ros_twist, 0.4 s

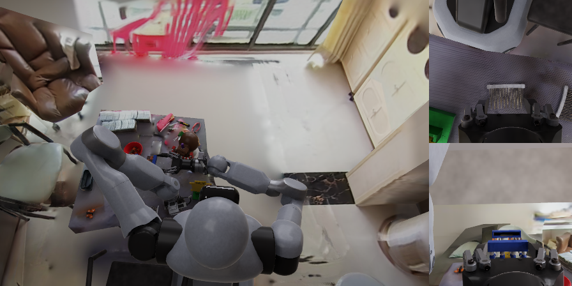R 378 308 240, 0 100 0, 100 0 0, 71. L 235 215 12, 0 1 -100, -33 94 0, 61. Camera -130 -1 1291, 52 3 -86, 8 -100 1

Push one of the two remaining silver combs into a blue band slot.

right_twist: {linear: {x: 0.000, y: 0.000, z: 0.000}, angular: {x: 0.00, y: 0.00, z: 0.00}}
right_gripper: {position: 0.055}
left_twist: {linear: {x: -0.004, y: -0.002, z: -0.002}, angular: {x: 0.00, y: 0.02, z: 0.00}}
left_gripper: {position: 0.048}
